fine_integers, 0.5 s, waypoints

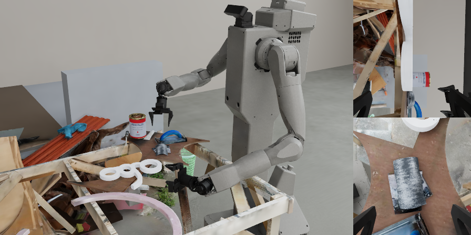R 477 -200 150, 22 48 -85, 91 -42 0, 88. L 550 138 19, 57 -82 -1, 1 0 100, 90. Camera 1049 1638 892, -32 -88 -34, -94 34 0
47747,-19998,14951,-23307,-14946,-6564,8840,55019,13752,1881,15211,4827,4640,8975

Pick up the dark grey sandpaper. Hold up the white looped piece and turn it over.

done
